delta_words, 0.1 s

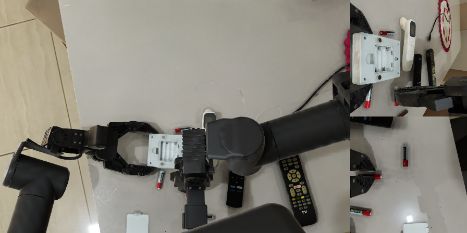R 31 1047 62, 0 98 -18, -100 1 1, 9. L -45 1059 150, 90 42 -5, -5 0 -100, 82. Camera 1074, 0 98 22, 100 0 0

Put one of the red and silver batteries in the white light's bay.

R left 15 up 28 away 23 tipaway 3 cw 1 close 9 L left 5 up 5 away 3 close 41
